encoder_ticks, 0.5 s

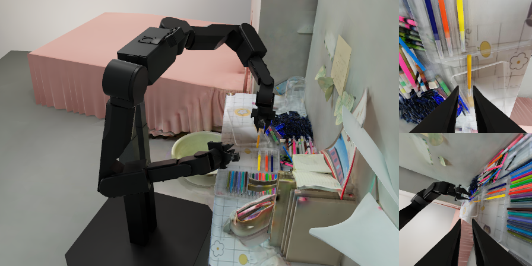R joints 6 15 20 -110 -80 1 46, 431 -12 166, 40 91 -13, 31 -27 -91, 19. L joints 70 -50 -104 90 55 -34 -55, 495 268 80, -1 -1 -100, -99 -10 1, 25. Torso joints 60. Base. Camera 718 -1202 1067, -27 78 -56, 94 33 0
2115,2216,2272,796,1134,2065,2568,19,2847,1476,866,3074,2673,1664,1427,25,60,0,0,2048

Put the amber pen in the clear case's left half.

2115,2216,2272,796,1134,2065,2568,19,2835,1461,859,3073,2630,1657,1465,26,60,0,0,2048
